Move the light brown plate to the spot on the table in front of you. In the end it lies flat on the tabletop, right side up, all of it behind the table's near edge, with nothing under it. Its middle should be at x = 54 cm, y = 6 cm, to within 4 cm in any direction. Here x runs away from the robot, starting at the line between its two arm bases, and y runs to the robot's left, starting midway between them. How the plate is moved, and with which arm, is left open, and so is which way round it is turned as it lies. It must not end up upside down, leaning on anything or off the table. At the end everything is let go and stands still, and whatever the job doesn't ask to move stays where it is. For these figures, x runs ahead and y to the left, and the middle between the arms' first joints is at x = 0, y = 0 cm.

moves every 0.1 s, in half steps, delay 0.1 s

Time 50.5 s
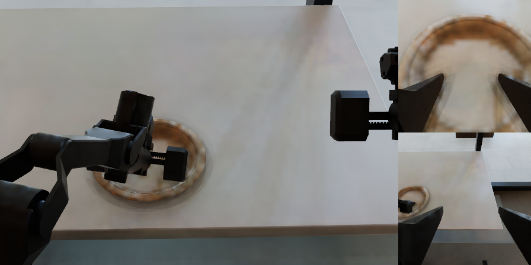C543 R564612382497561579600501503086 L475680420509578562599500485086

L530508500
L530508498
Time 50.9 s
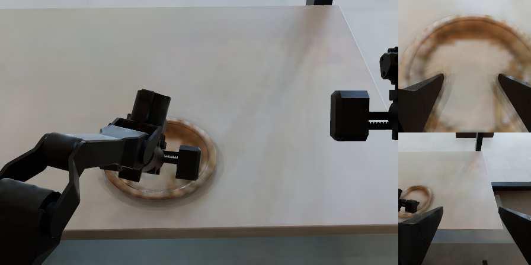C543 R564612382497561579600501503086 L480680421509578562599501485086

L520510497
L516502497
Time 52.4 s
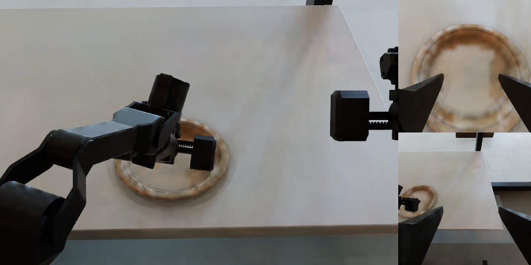C543 R564612382497561579600501503086 L486672419509579560599501484086

L479406435
L472388414
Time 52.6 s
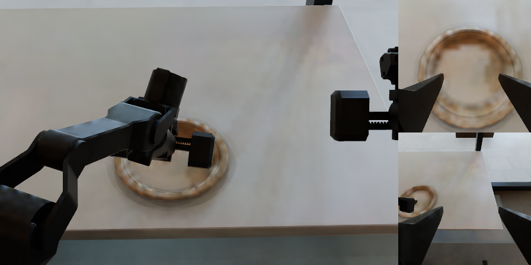C543 R564612382497561579600501503086 L485665415509579560599501484086

L470400414
L477438437
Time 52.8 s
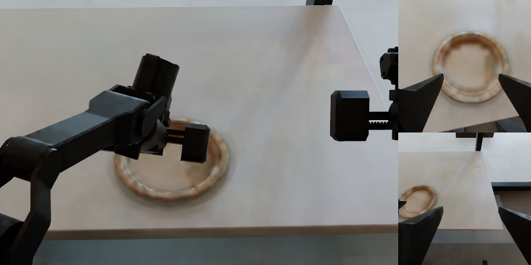C543 R564612382497561579600501503086 L482653407509579561599501484086

L491474472
L498496492
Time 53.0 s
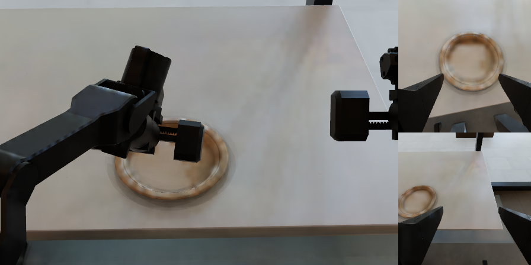C543 R564612382497561579600501503086 L480647402509579561599501484086

hold
hold
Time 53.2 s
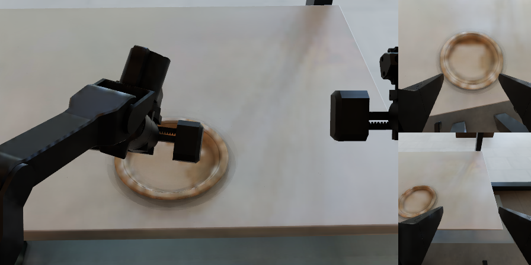C543 R564612382497561579600501503086 L480647401509579560599501484086

hold
hold
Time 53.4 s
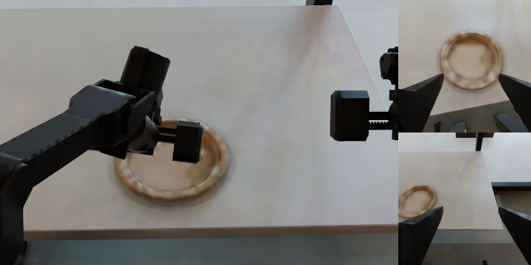C543 R564612382497561579600501503086 L480647401509579560599501484086

hold
hold
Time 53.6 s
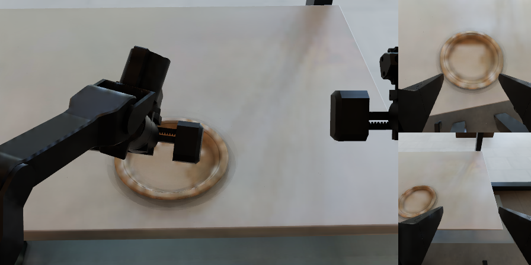C543 R564612382497561579600501503086 L480647401509579560599501484086

hold
hold
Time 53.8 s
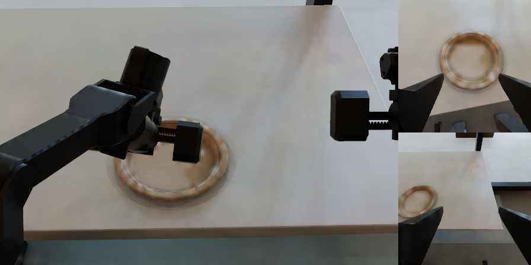C543 R564612382497561579600501503086 L480647401509579560599501484086

hold
hold
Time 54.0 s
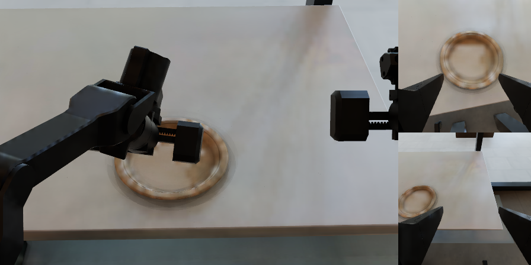C543 R564612382497561579600501503086 L480647401509579560599501484086

hold
hold
